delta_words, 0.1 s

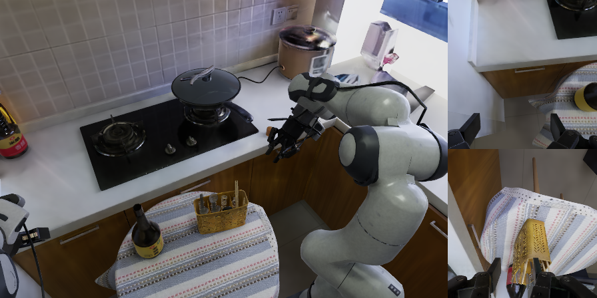R 184 899 782, -51 79 -32, 54 1 -84, 43. L -502 739 355, -20 88 44, 93 2 38, 87. Camera 1145, 0 74 67, 100 0 0

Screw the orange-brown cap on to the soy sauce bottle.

R right 37 down 1 away 77 tipaway 9 ccw 20 tipright 1 open 5 L open 1
